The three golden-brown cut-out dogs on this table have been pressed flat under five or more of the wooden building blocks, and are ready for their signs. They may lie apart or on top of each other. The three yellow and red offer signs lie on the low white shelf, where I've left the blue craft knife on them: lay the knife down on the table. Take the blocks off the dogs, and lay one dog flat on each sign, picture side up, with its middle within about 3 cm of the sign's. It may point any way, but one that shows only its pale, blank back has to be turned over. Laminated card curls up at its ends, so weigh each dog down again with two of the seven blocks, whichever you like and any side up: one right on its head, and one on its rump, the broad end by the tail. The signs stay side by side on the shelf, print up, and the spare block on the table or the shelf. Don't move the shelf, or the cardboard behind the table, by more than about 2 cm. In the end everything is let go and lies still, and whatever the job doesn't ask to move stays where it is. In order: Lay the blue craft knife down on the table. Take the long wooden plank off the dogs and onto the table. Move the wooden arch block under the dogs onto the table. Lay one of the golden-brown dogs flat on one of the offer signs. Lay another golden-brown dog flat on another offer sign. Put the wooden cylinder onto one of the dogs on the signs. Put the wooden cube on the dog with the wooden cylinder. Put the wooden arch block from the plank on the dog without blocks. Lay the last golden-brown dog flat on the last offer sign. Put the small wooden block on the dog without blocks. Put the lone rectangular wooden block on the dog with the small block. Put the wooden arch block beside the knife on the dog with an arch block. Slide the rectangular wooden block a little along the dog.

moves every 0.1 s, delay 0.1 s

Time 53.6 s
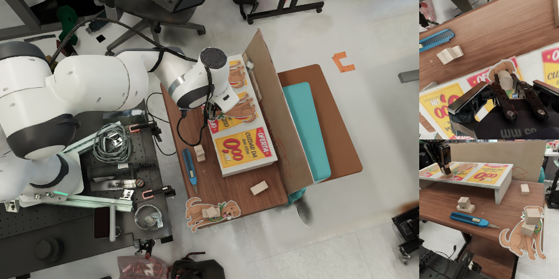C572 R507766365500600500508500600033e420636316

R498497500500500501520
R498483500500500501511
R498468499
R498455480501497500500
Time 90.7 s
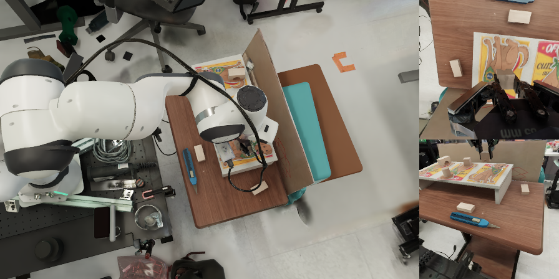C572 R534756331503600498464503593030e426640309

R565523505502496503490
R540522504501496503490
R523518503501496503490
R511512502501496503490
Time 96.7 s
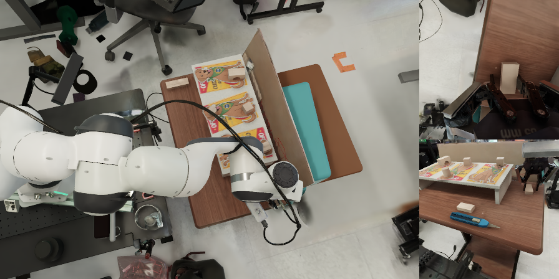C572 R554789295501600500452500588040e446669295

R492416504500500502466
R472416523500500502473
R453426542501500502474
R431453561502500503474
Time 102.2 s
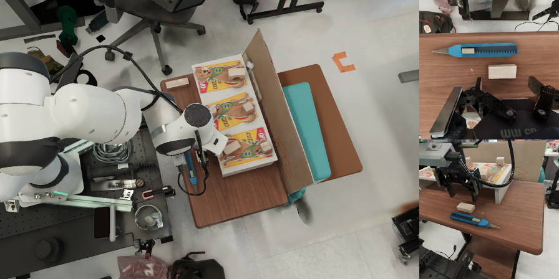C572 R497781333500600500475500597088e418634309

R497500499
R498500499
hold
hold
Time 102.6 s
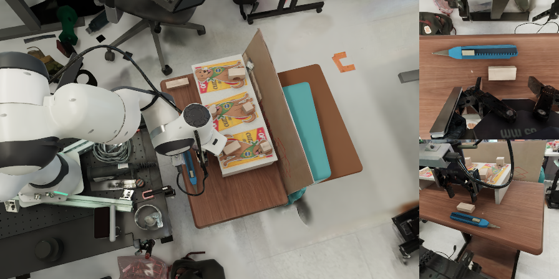C572 R496781333500600500475500597088e418633309

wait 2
R501513500
R503527500500499500500
R503531501
R505532504
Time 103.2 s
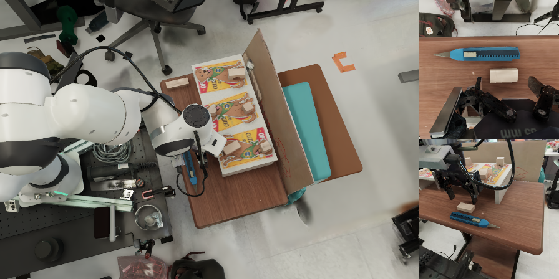C572 R495783331499600498474501597088e418634309

R507525506
R509517506
R511511506
R511508506
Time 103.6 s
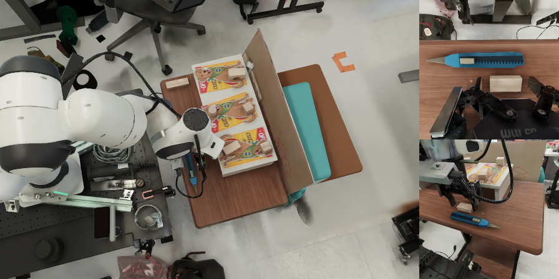C572 R493789331498600498474501597088e422637309

R511507505502500498460
R509507504502500499460
R506506503501500500460
R503503501501500500460
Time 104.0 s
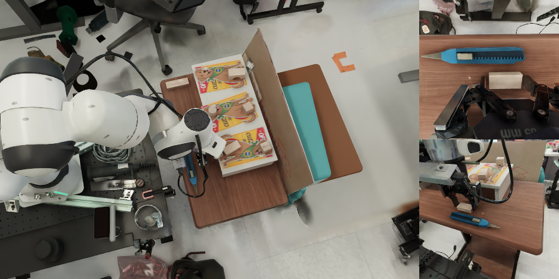C572 R496790332500600499474500597070e423638309

R500490502500500500460
R497478503500500500460
R494456504500500500460
R491436505500500501460
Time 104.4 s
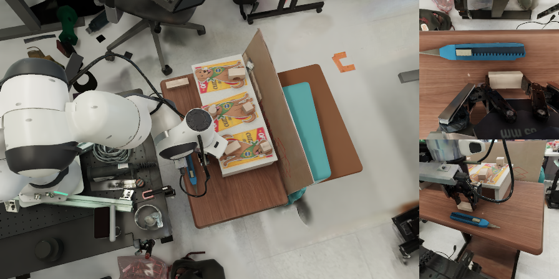C572 R498789333501600500474500597060e423637309

R488415505
R487401503
R486412522
R485428543
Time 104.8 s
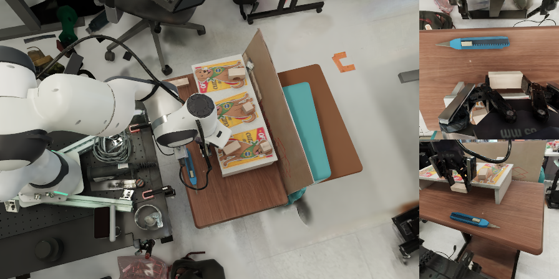C572 R499769336501600500476500597060e412630311

R485458566500497502490
R487482581
R489497589501500503490
R494504589500501504490
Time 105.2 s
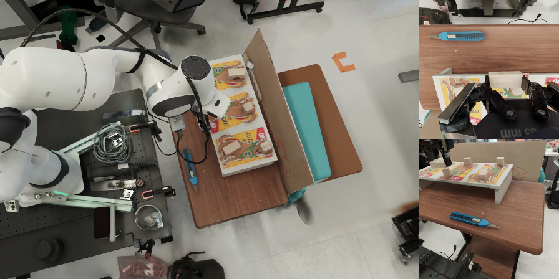C572 R498754356503600500474501596060e404627316

R498507588500501504490
R502507587499501504490
R504509587499500503490
R504511587499500503490
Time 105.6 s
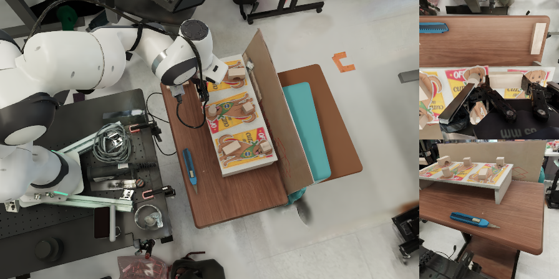C572 R497756383503600501474500596060e412631322

R503521567499500503490
R503530546499501503490
R503528522499501503490
R504522506499501503490
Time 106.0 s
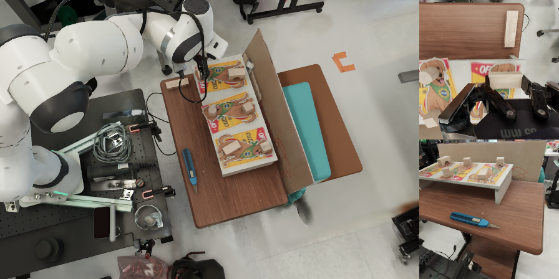C572 R498762404502600501473500596060e422639329

R504513501
R503506500
R501502501
R499500501
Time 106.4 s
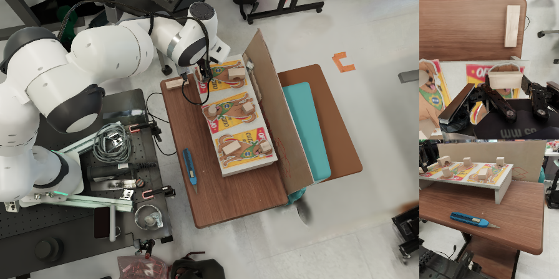C572 R499769404499600500474499597060e426644331

R499499501
R498498501
R498497501
R498497501
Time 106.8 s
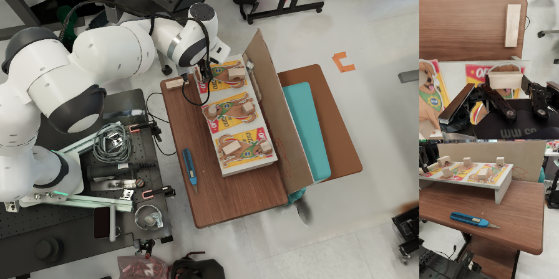C572 R499769404499600500474499597060e427644331

R498497501
R498497501
R499497501
R499497500
R499497499
R500497498
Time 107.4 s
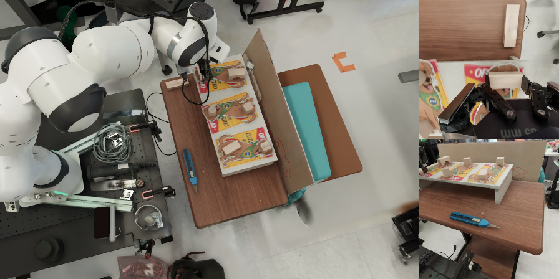C572 R499769405500600500474499597060e426644331

R499497498
R499497498
R499498498
R499498498
R498499498
R498499499
R497500499
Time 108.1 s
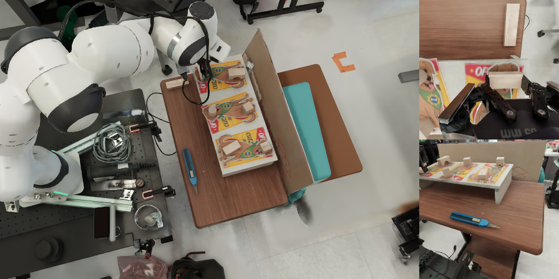C572 R499768405500600500474500597060e426644331

R497500499
R497500498
R498500498
R498500498
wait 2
R499500500500500500528
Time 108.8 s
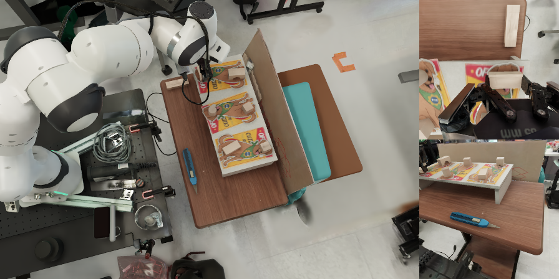C572 R499768405500600500474500597060e426644331

R499500500500500500528
R500499500500500500528
R500498500500500500521
R500482501500500500512
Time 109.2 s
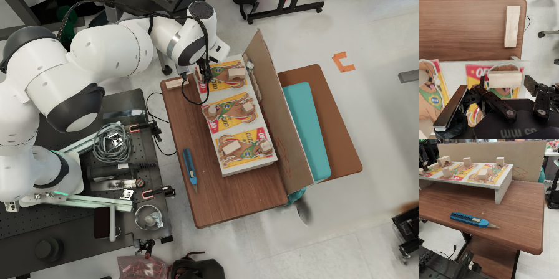C572 R499768405500600500474500597081e426643331

R500467501
R495443494501500499500
R489424488501499498500
R476423468502498494500
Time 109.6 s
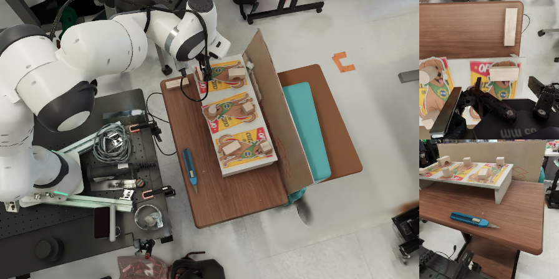C572 R499759404501600499476501597088e420639330

R463429449503498491500
R453440433503497489500
R449446425503497487500
R454455430503497486500
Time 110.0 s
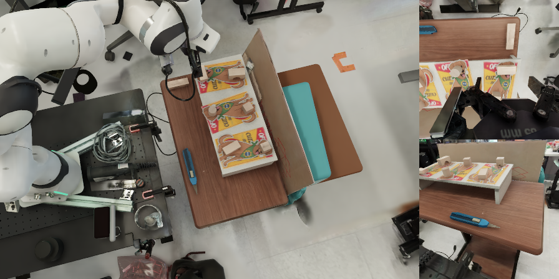C572 R491737393507600503476499597088e399626323

R460462438502498486500
R474476458501498489500
R487488475501497493500
R497497490501497496500
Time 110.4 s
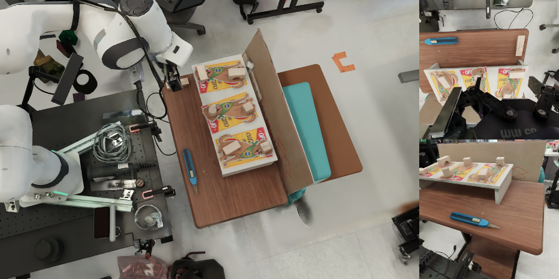C572 R478725377518598504477501597088e371621318

R504502499502496498500
R507503503502496499500
R508503504502496499500
R507502504501497499500
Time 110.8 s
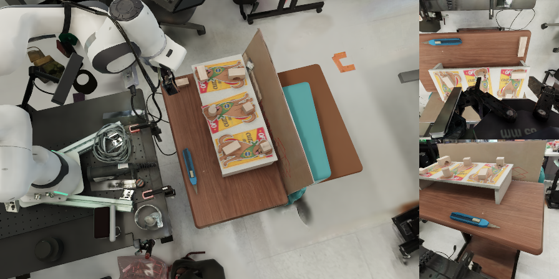C572 R477725375520598504476501597088e366621317

R506502503
R504502502
R503501501
R502499502
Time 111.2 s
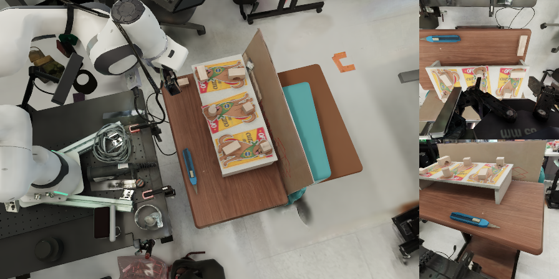C572 R478726375520598506474500596088e367621317

R501498502
R500498503
R500498502
hold
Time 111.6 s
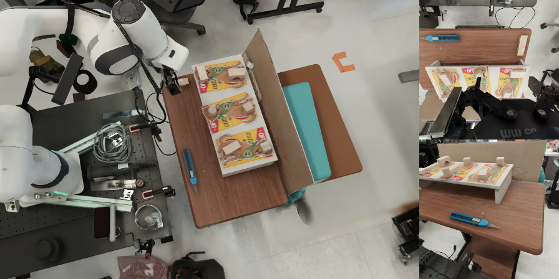C572 R479726375520598506473500596088e367621318

hold
hold
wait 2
R510509489499499502469
R522517479498497503469
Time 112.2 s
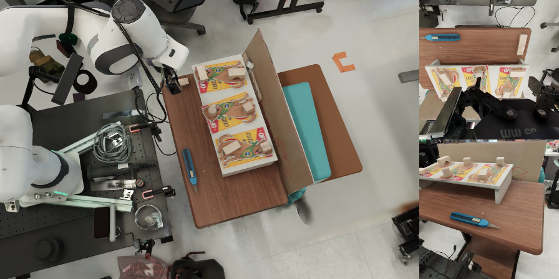C572 R479725375521598506473500596087e368621318

R539529464498493505471
R553538453497491506482
R562544447497489507491
R566547446496488507500
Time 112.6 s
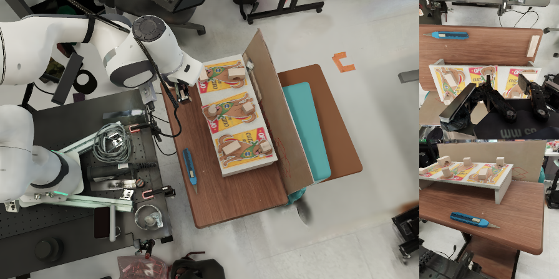C572 R487732365515599505469500595057e378621317

R567548448496488506500
R567548450496487506500
R567548451496487506500
R566548451496487506500
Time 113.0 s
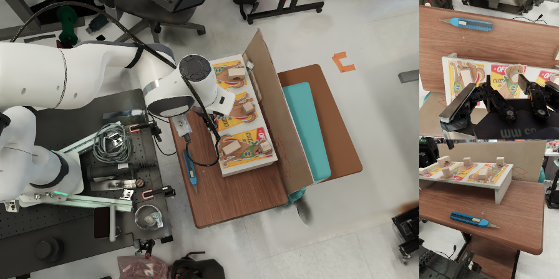C572 R505745347507600504459500591057e399625314

R559543455496488506500
R552538460496490506500
R535525475496492504500
R521514487496494503500
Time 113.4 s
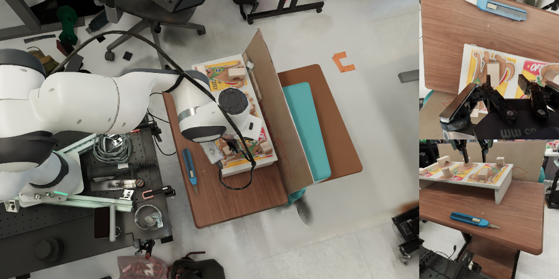C572 R521757333502600503451498587057e417633310

R510505496497496501500
R503500499496497501500
R500498498496497500500
R499499498496497500500
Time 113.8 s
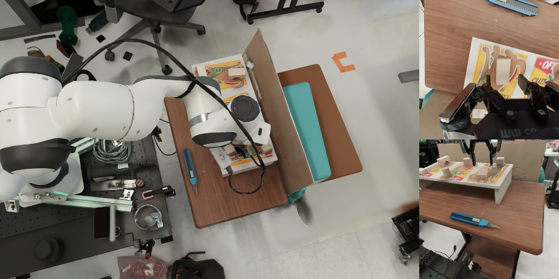C572 R525760331500600503450498586057e422637309

R499500499497498500500
hold
R499500498
R500500498
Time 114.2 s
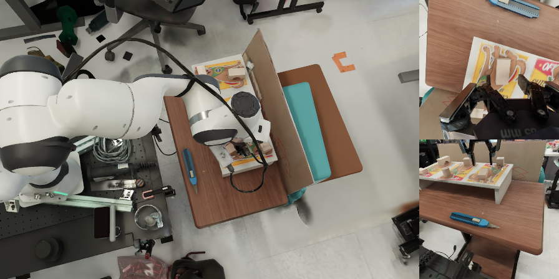C572 R525760332500600500447500585057e422637310

hold
hold
hold
hold
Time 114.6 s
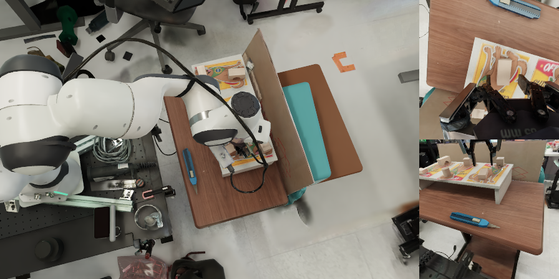C572 R525760331500600500447500585057e422637310

hold
R499511502500502500500
R499522503500504500500
R499527503500504500500
R500528503
R502521502
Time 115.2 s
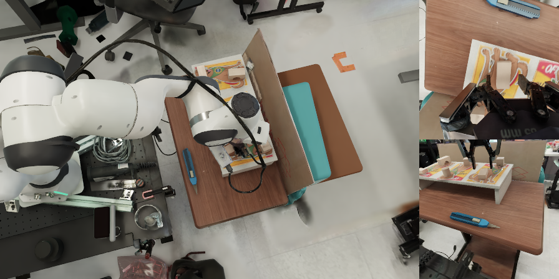C572 R524764331499600499450500586057e424638310

R503513501
R503507501
R503504501
R502504501501500498460
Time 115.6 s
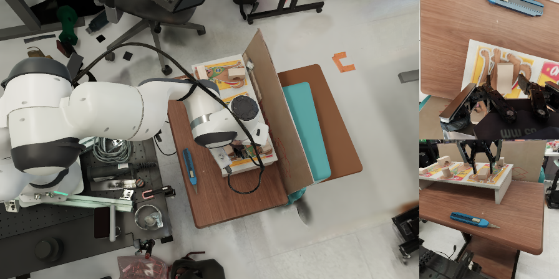C572 R524767331499600499450500587057e426640310

R500503501501500499460
R498503500500500500460
R498501500500500500460
R497489499500500500467
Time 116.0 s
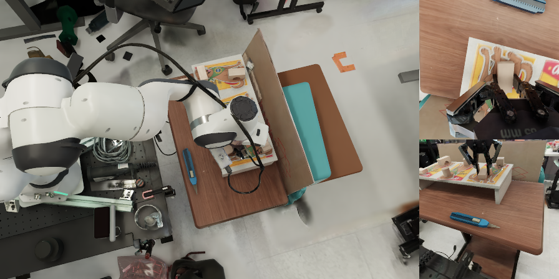C572 R525768332500600500450500587031e426640310

R496477499500500500473
R490479498500500500473
R483483497500500501473
R481493498
